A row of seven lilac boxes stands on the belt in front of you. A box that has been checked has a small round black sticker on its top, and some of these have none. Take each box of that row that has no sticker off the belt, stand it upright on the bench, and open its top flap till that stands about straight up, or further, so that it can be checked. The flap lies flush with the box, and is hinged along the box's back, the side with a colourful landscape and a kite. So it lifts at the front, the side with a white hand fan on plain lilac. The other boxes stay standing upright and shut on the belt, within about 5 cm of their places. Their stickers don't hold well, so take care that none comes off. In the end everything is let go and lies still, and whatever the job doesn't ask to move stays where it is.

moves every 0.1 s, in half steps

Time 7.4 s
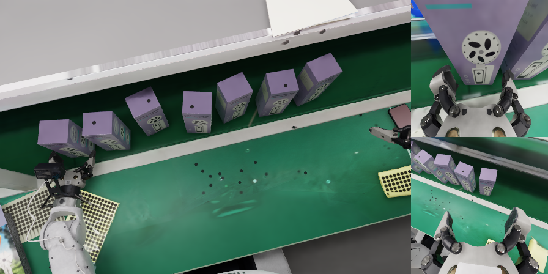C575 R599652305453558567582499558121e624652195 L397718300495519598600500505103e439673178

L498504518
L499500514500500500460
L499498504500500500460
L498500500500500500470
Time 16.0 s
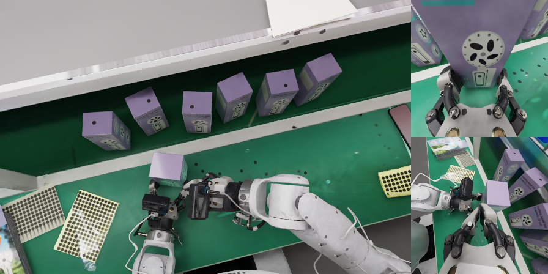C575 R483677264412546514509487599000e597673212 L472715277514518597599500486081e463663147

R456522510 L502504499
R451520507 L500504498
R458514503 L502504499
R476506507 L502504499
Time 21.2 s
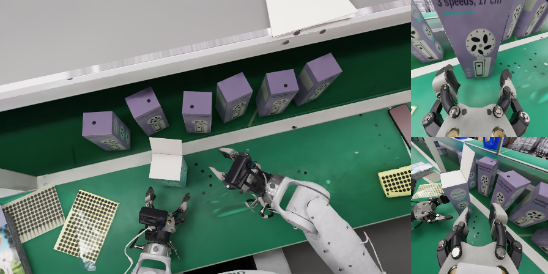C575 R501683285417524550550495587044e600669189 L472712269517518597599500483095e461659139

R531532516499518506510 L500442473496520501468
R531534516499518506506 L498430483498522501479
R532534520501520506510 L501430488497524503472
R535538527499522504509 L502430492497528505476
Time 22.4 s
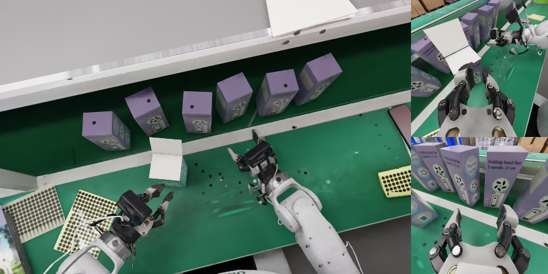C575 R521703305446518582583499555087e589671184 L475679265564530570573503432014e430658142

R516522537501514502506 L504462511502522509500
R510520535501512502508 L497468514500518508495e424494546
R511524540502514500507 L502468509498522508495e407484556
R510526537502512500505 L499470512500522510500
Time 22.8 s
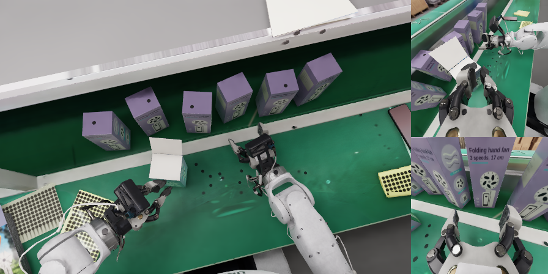C575 R524708312454517587588499547096e584674187 L475671267573533560561506421006e416657152

R503512521502506500500 L498486508501512506500
R500510518 L499488506501510506494e454480530
R497512520500504502500 L501488504497512503494e445474532
R495514519 L499486506499510506500
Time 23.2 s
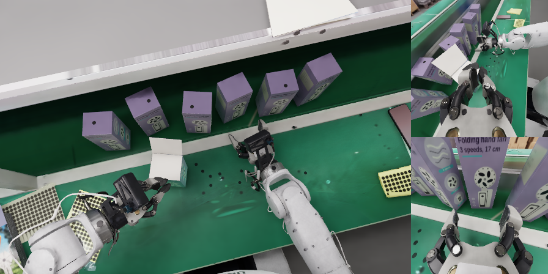C575 R525711315456517588590499544097e582675190 L476668268577535554555507417000e407655158

R494510517 L497492505499508504500
R494508515502502500500 L499492504500508502500
R495506511 L499496504499506504500e466476521
R494506509 L500494502e463472518
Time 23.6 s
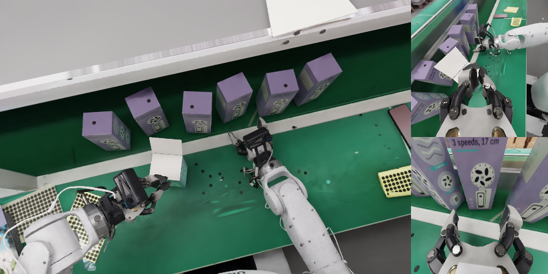C575 R525713318458517589590499543097e581676193 L475666269578537550551507414000e402652163

R494504509 L498496501499504504500
R492504508 L500494500500506502500
R492504508502502500500 L500494502500506502500
R493502504 Le485486511
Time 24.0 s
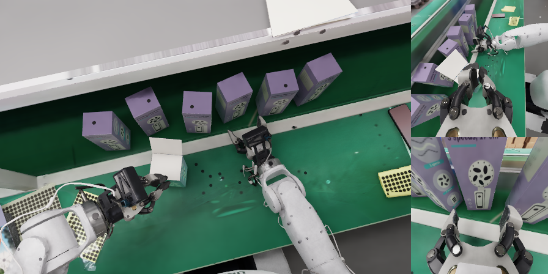C575 R525714320459517590591499542097e580677194 L476664269580538547548507413000e399649166

R494498501 Le486488505
R496498501 L498504501
R496498501 L498504501
R496498501
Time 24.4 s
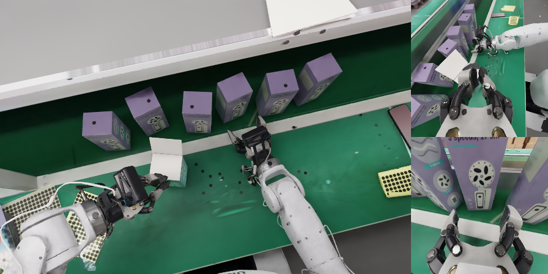C575 R525714320459516590591499542097e579677194 L476664269580538547547508412000e397648166

hold
hold
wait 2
R488504524
R476506548
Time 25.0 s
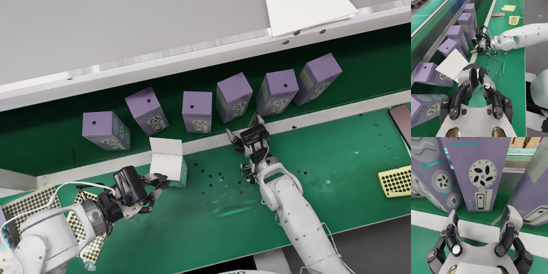C575 R523715323459516590591499542097e578677197 L475665269580538547548508412000e397648166

R473504555
R476504550
R487504530
R493502521
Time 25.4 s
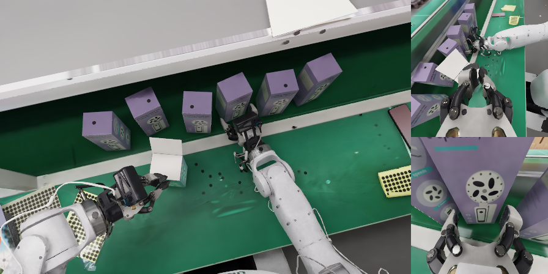C575 R519716331459516590591499542097e574679205 L475665269580538547548508412000e397648166

R494506517
R495500513500500500463
R497498505500500500463
R500500500500500500476
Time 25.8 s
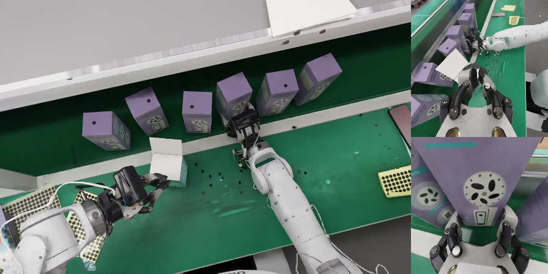C575 R518716333459516590591499542081e573679207 L475665269580538547548508412000e397648166

R500500500500500500480
R500500500500500500481
R500500500500500500481
R500490500
R500480500
R503462495
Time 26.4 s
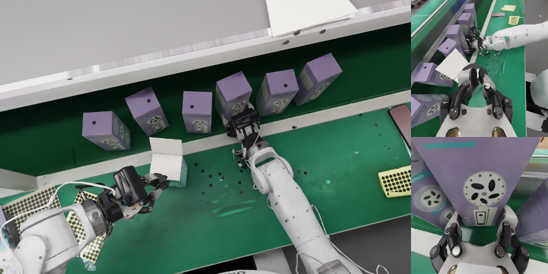C575 R518714332459517590591499542081e573679206 L475665269580539547548508412000e397648166

R506450491
R507466496
R506486499
R506498501
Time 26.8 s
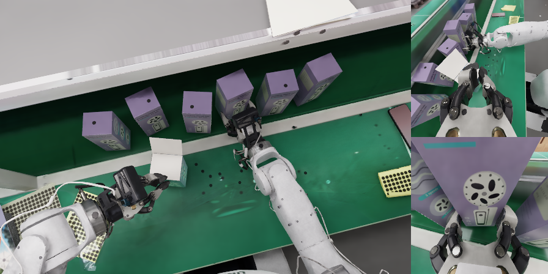C575 R518709331458516590591499542081e574679204 L475665269580539547548508412000e397648166

R506498501
R506498501
R506496501
R504496501
hold
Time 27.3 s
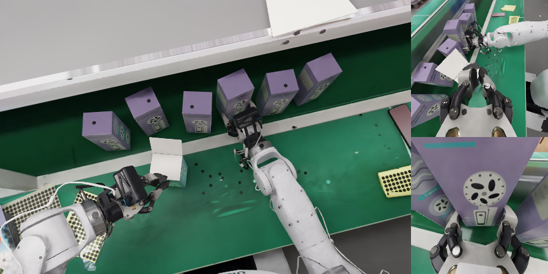C575 R518709331459516590591499542081e575678203 L475665269580539547548508412000e398649166

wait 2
R507500471500498500490 L520504503505500495500
R514500442 L540510503509502488500
R515506426498496500490 L551514500510504484500
R509506453 L531510501505502489500e510510502
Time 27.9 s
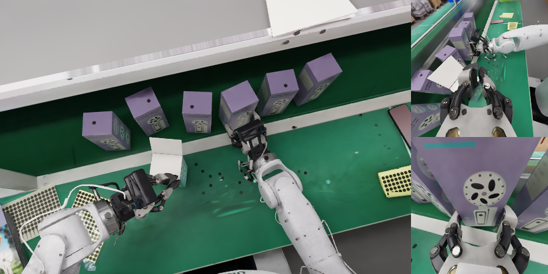C575 R521709322458516589590499543081e579677195 L482667270583530548547510412000e403654166

R501504453500496500490 L531508501501500494500e500502508
R494500439500494502490 L536514504502500499500
R492506422498494500490 L549512501503502495500
R491504449 L532506503
